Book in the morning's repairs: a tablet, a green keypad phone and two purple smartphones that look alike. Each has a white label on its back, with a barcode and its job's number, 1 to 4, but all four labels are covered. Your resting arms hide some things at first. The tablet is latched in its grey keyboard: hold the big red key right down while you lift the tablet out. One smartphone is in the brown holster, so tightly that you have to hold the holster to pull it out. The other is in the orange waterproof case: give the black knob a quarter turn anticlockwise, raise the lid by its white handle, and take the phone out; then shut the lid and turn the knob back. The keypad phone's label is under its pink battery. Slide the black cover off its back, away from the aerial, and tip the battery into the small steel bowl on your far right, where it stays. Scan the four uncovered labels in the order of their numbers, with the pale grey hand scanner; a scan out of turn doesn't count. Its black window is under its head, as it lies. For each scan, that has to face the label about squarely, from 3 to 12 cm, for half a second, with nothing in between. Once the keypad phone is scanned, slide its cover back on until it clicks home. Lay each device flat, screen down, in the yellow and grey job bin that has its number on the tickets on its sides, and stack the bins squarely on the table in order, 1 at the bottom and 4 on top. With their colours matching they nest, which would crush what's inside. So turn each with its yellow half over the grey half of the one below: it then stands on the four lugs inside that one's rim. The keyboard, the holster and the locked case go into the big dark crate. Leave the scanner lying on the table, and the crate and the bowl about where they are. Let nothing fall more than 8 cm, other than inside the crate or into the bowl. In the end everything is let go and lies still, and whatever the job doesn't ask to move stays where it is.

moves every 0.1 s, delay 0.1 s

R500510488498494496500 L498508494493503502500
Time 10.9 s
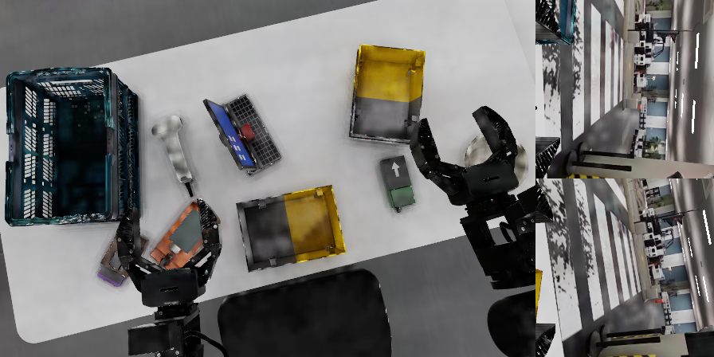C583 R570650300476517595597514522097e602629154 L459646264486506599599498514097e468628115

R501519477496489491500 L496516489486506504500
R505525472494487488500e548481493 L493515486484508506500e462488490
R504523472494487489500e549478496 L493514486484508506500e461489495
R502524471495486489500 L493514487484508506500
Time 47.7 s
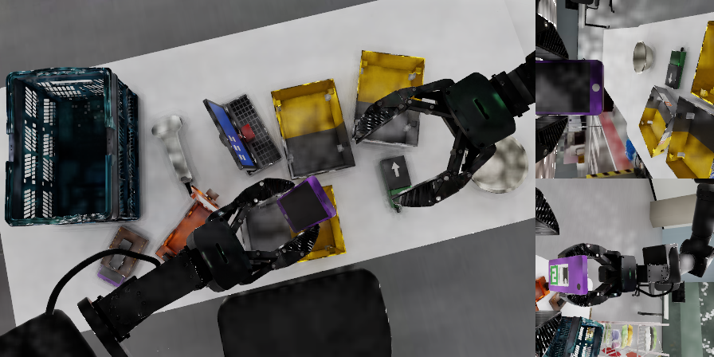C583 R528618266416526453451500587078e625602221 L513634258579541546450501587060e405575172

Re504494503 L505494501502500498490
Re504493503 L505494501
L503497500501500499490
L502499500
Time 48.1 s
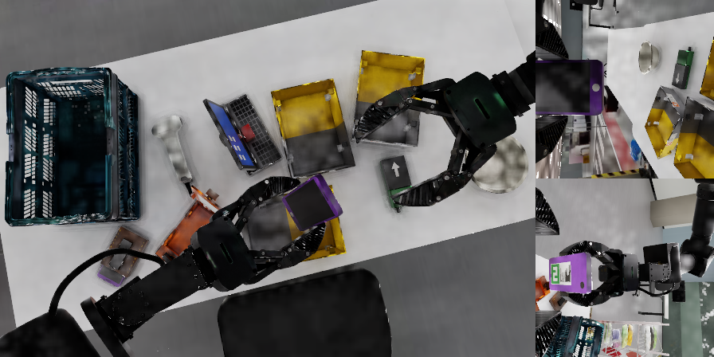C583 R528618266416526453451500587078e626601222 L515631258580538546450500587060e406575172

hold
hold
hold
hold
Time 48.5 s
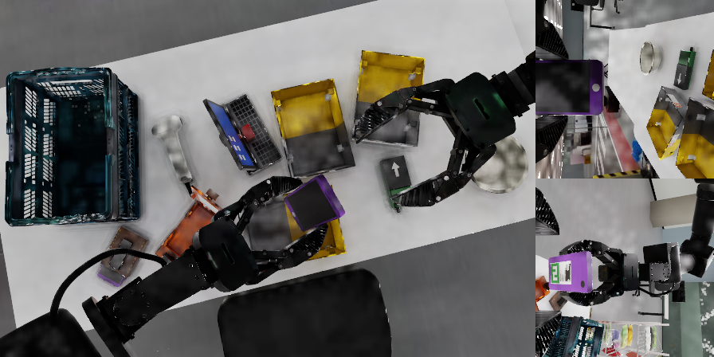C583 R528618266416526453451500587078e626601222 L515631258580538546450500587060e406575172

hold
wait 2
R489502494
R480504489500501500500
R478504485
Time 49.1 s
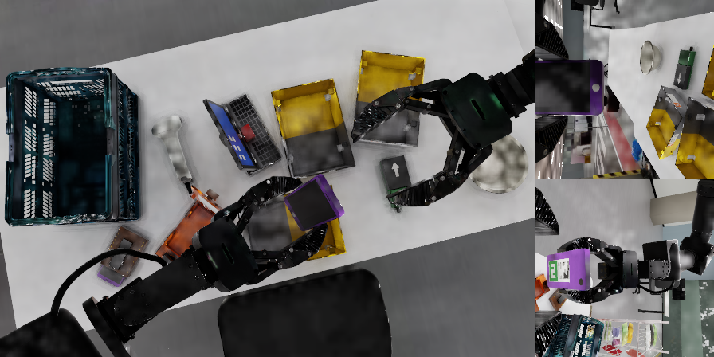C583 R526619265415526454452499588078e626601222 L515631258580538546450500587060e406575172

R482505486
R485504489
R488503491499500500500
R490502492
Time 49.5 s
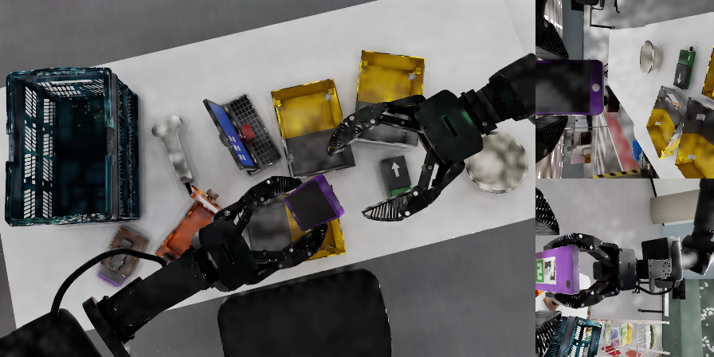C583 R519620261415526454453499588078e624602221 L515631258580538546450500587060e406575172

R492502493
R493503493
R493503494
R492503494
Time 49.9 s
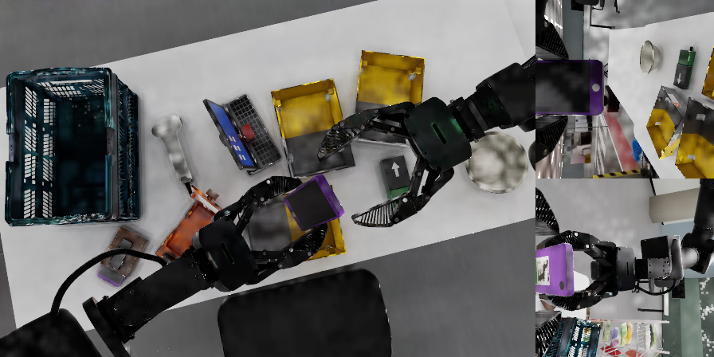C583 R517621260415526454453500588078e624603221 L515631258580538546450500587060e406575172

R493502494
R495502496500500500460
R498501497500500500460
R499501497500500500460
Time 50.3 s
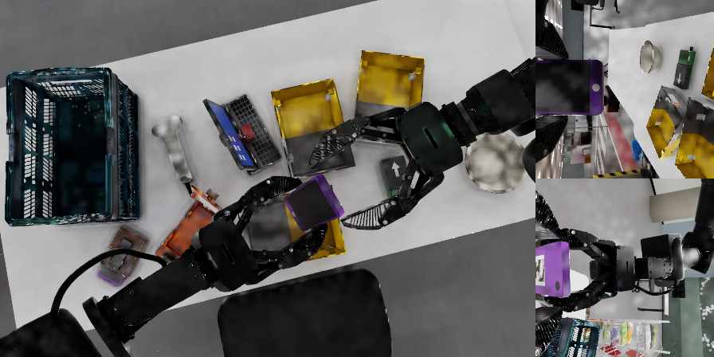C583 R515621259415526455453500588065e623604221 L515631258580538546450500587060e406575172

R499501498500500500460 L501499498
R499500498500500500460 L501499498
R499500498500499500460 L501499499
hold
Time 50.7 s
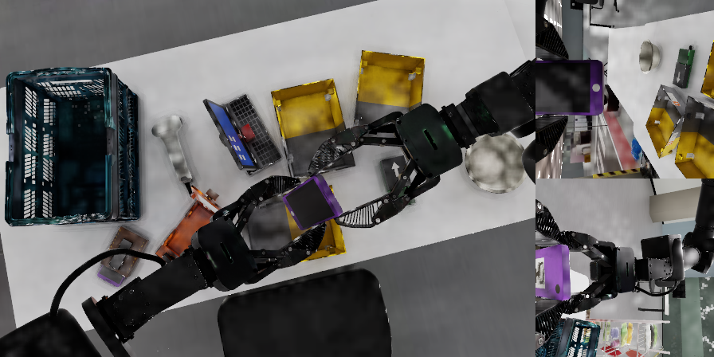C583 R515621258415526455453500588058e624604221 L514632258580538547450500586060e406575172

hold
L501499499
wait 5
L501499499500501500514
L501499500500501500514
L501499501500500500512
L497502503500499501505
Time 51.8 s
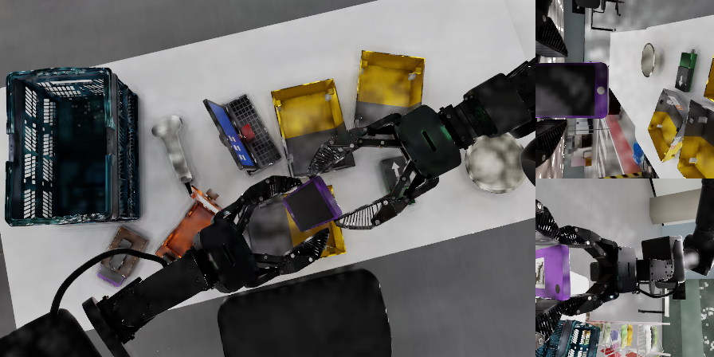C583 R515622258415526454452500588058e623604221 L516631258581537545451500587069e406575172

L497503502
L497502502
L498502501
L498501501
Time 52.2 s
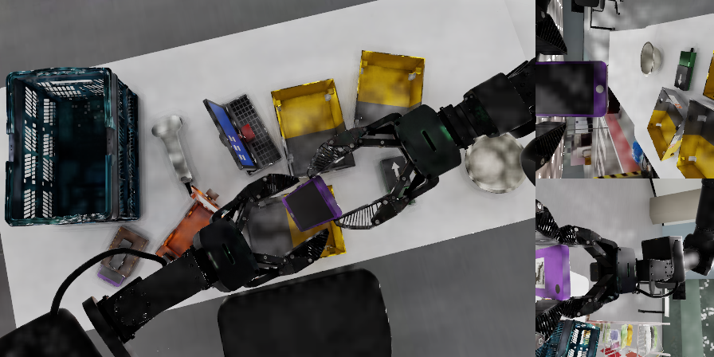C583 R514621258415526454452500588058e623604221 L515631258581538546451500587072e406575172

L490497495
L483493491
L483492490
L492495494
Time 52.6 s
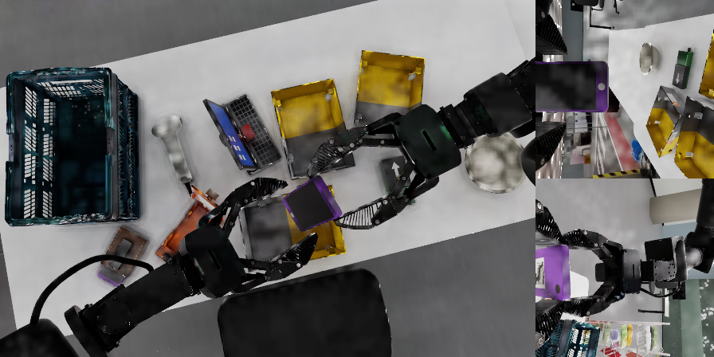C583 R514621258415526454452500588058e623604221 L511629256580538546450499587072e404574168

R502499502 L493497495
R504499503 L493496494
R505498503 L492496494
R505498503 L494496495
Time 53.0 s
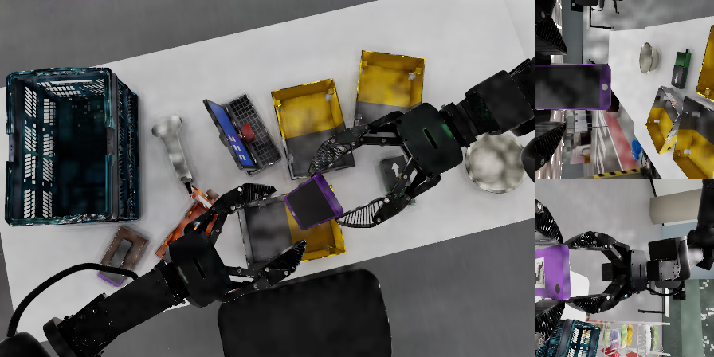C583 R515621258415526454452500588058e623604221 L507628254580538546450499587072e402572164

R505498503 L494497496
R505498502 L495497496
R505498502 L495497495
R505498502 L496497496
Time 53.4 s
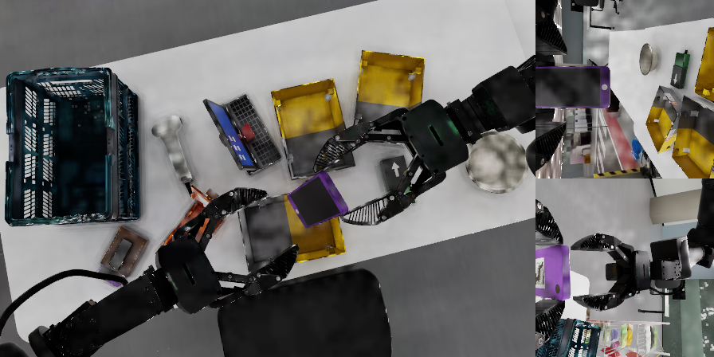C583 R516621259415526454452500588058e624603221 L505627253580538546450499587072e402571161

R504499502 L498498497
R502499501
hold
hold
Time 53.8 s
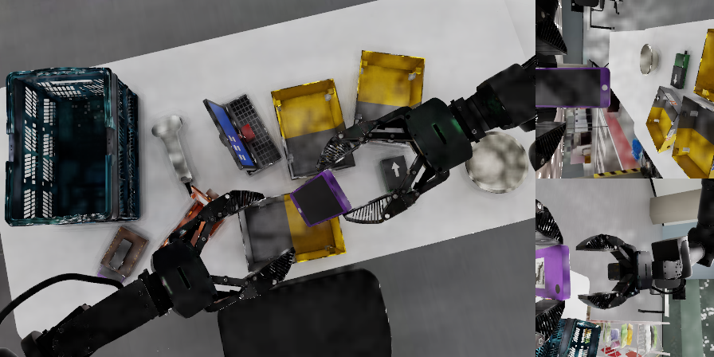C583 R517621260415526454452500588058e624603221 L504626252580538546450499587072e401570160

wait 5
R500508499506496498490 L493512503495498505500
R500516498513491496490 L487524506490496511500
R498519497515489495490 L485526509489495514500
R497519497514488495490 L486523510490495514500
R497519497514488495490 L486522510489496513500
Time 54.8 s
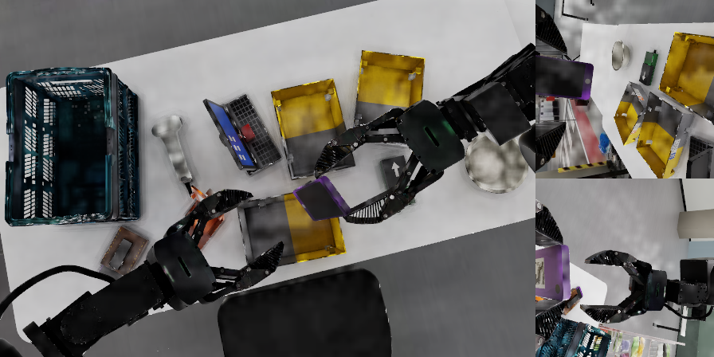C583 R518627259423539450441488580058e621603224 L499636253571556543445504584072e402568165

R497520497515489495490 L486522509489496513500
R498519497515489494490 L484524511490495514500
R498518497514489494490 L483527511489495514500
R497517497514488495490 L483528511489496514500
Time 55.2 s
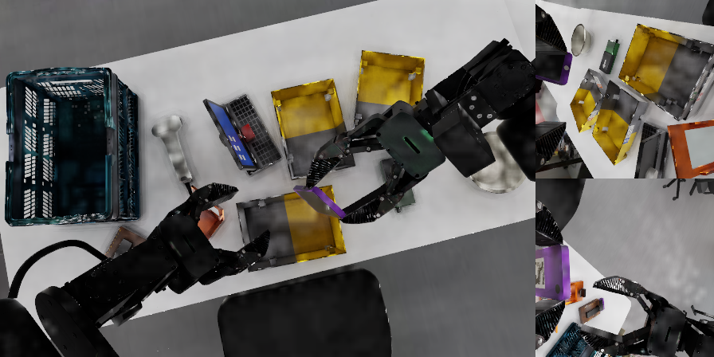C583 R518634258435556449428477566058e616602228 L492647256555575536439507579072e406566176

R498518496514488495490 L483527510489496514500
R498518497515488496490e494491510 L484527509489495514486e521503534
R498518497515488497490e496491509 L484526510489495514486e525505534
R500520498514487500490 L485528509488495513474
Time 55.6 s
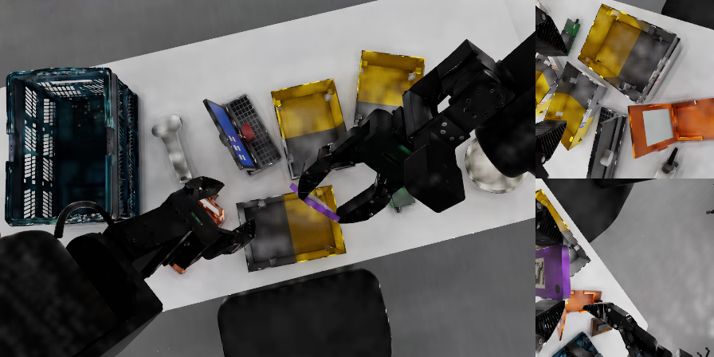C583 R517641256448571452417469546058e613600231 L485658259536590525433507574066e414566190

R499520497512486504490 L483530510488495513480
R498520497512487505490 L483529508488495514487
R498519497512487505490 L484527507488495514495
R498518496512486505490 L484527507489495514500
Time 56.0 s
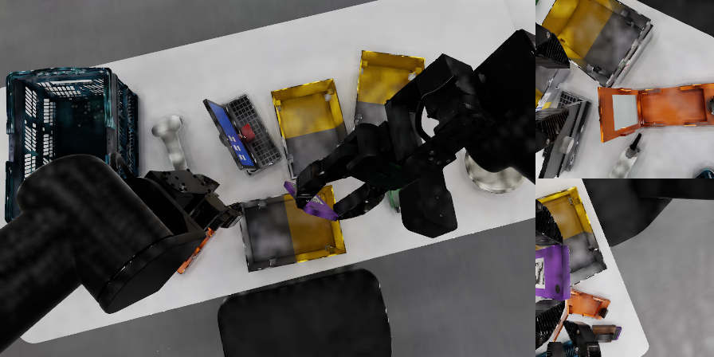C583 R517649256453577457412458522058e610600232 L479669262517598511427506568044e427567204

R498518496512486505490 L483528506488494514500
R498517497512486505490 L484529505488494514500
R498517497512486505490 L483529507488495514500
R498517497512487505490 L489518503493497509500
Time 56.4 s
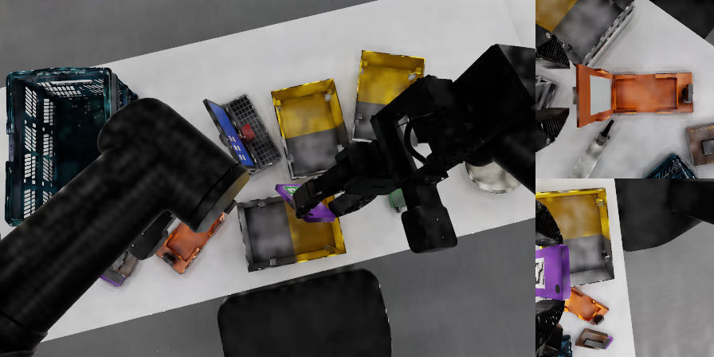C583 R517656255455581463414450495058e606602233 L473680265498600494422502562043e446571215

R498516498512487505490 L494506501498498504500
R497516497511486505490 L496502499
R497516496511486505490 L500501498
R497516496512487506490 L502501498
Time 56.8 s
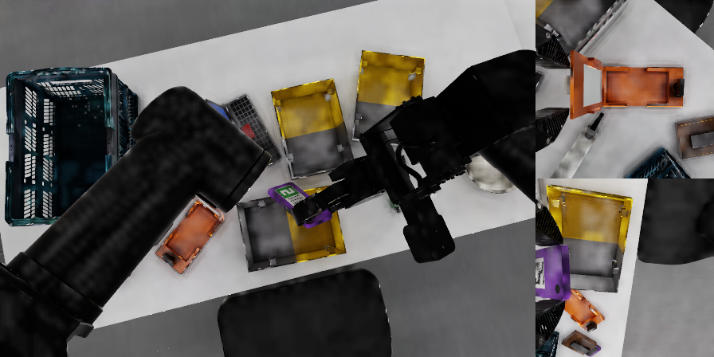C583 R516663254456585469421448468058e602603233 L470683266493599490420500560043e456573218

R497516496512487506490 L502501498
R496515494511486506490e500504497
R495515494511486506490e503503497
R499516496513486505490
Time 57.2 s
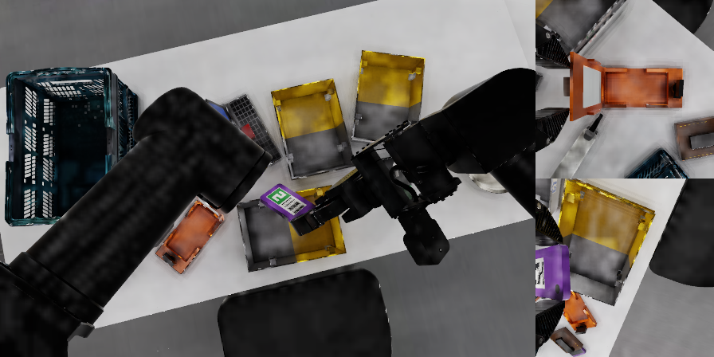C583 R515670253455586476434450445058e601606231 L471683265493599490420500560043e456573218

R497514495512486506490
R495512492511485506490e516498496
R496512493512485506490e523489501
R502516495513485504490
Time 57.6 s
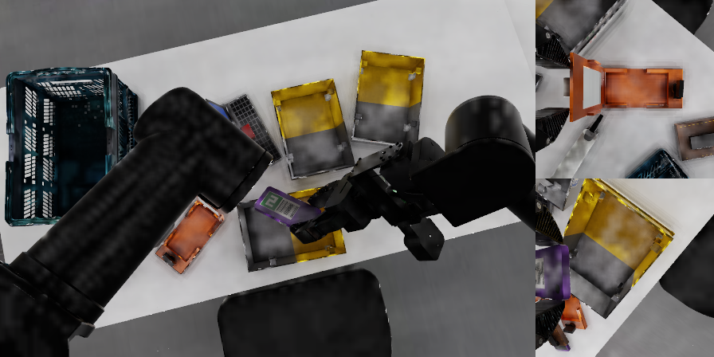C583 R514676253451586482451456425058e605607229 L471683265493599490420500560043e456573218

R501517493513485504490
R500517492513485504490
R500517491512485504490
R500517492512485505490
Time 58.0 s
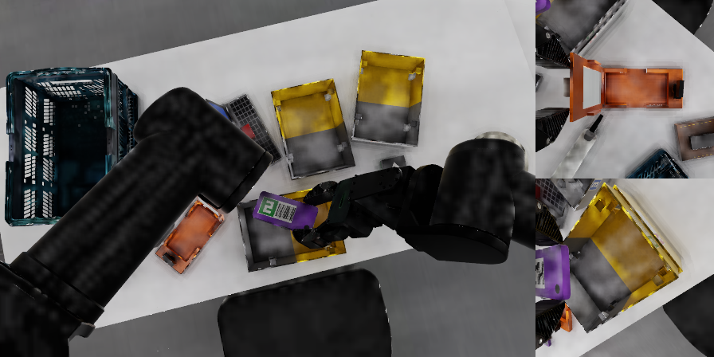C583 R514682252448585489471471409058e613604228 L471683265493599490420500560043e456573218

R500518493512486505490
R501512492506492502490
R501511491505492501490
R499511495507491503490
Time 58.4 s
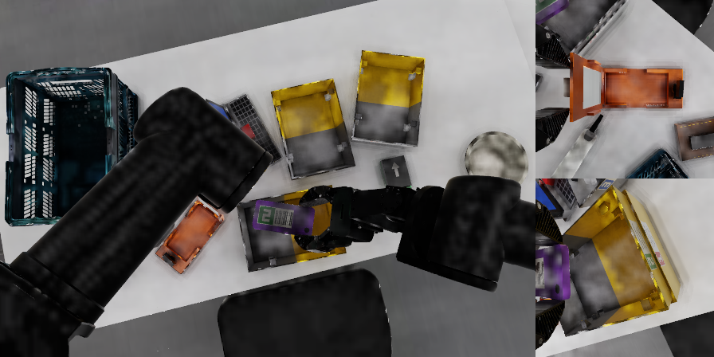C583 R514687251445583493487483402058e617603226 L471683265493599490420500560043e456573218

R501513494507491503490
R502509495503495501490
R502508494502496500490
R501508497505495501490
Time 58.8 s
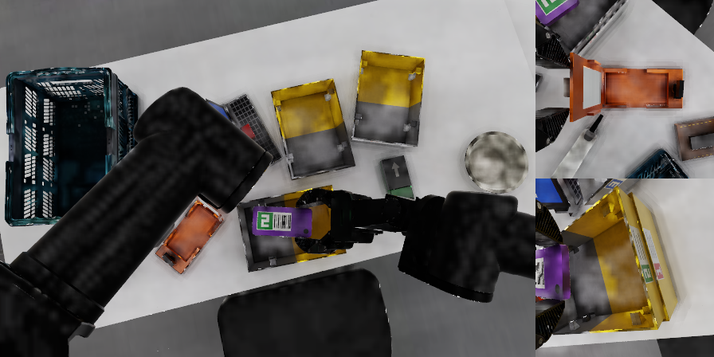C583 R513690251443582494497491400058e619603225 L471683265493599490420500560043e456573218

R501510497506493502490
R501511495505493502490
R502510495503495501490
R503507496
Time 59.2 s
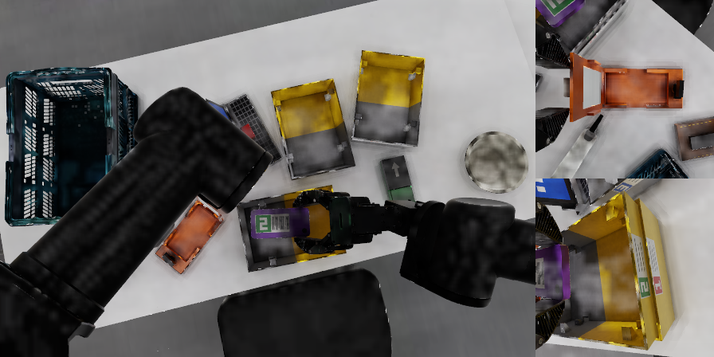C583 R513692250440580496506500400058e620603224 L471683265493599490420500560043e456573218

R503504498
R502503499
R502503499
R502503498
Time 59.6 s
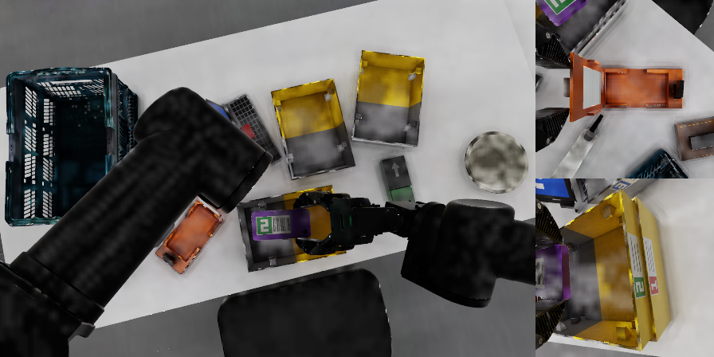C583 R513693250440580496507500400058e620603224 L471683265493599490420500560043e456573218

R501502498
hold
hold
hold
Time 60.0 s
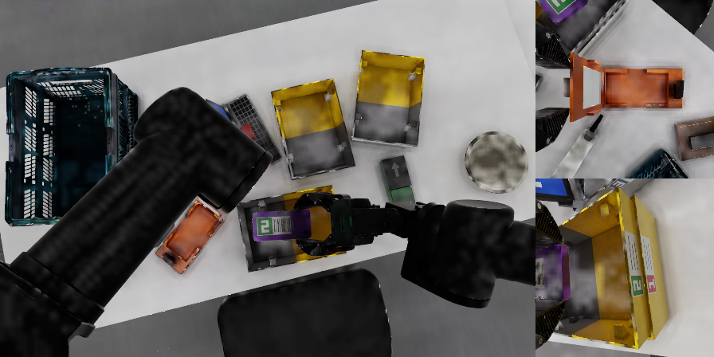C583 R513694250441580495507500400058e620603224 L471683265493599490420500560043e456573218

R501512497499501500490 L500506500
R502522495499502499490 L500511499
R502524494 L500513498
R500519496 L499510498
R499515499 L499507499
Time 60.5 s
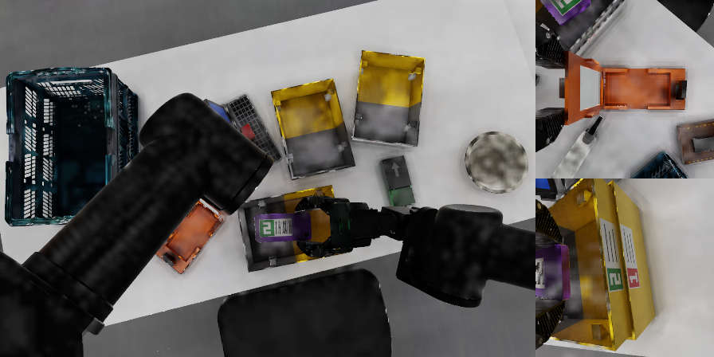C583 R514701248441581496506499400058e619606223 L471687265493599490420500560043e457575218

R499513499 L499505500
R499510499 L500504500
R499509499 L499503499
R499507499 L499503499
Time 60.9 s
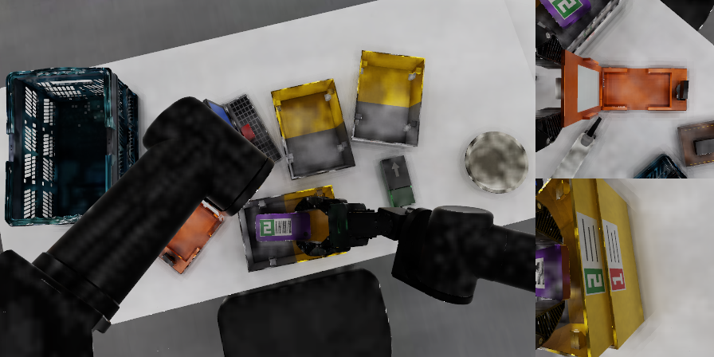C583 R514706249441581496506499400058e617608222 L471688265493599490420500560043e458577218

R498506499 L499502500500500500460
R499506499 L498501500500500500460
R499506499 L499500500500500500468
R499504499500500500514 L499500500500500500478
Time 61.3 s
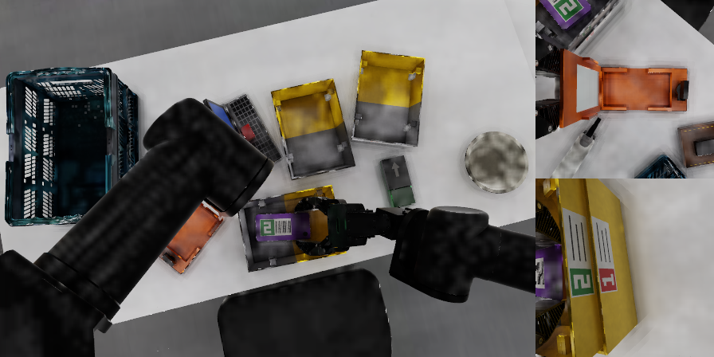C583 R514708249441581496506499400058e616609221 L471689265493599490420500560024e458577218

R498501499500500500509 L499500500500500500478
R498500499500500500507 L499500500500500500478
hold
hold
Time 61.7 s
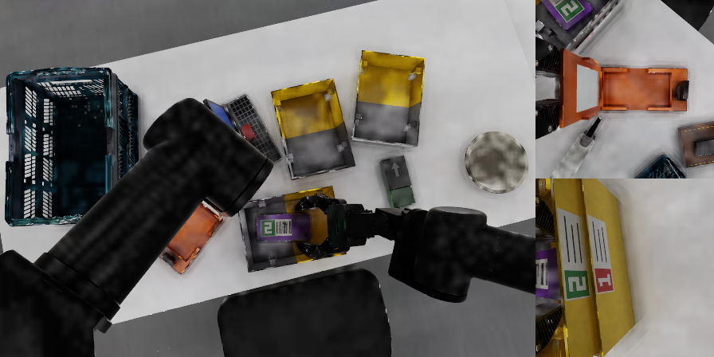C583 R514709248441581496506499400065e616609221 L471689265493599490420500560024e458577218

hold
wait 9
R500485500 L495499493
R500470500 L489497486
R499460504 L486496481
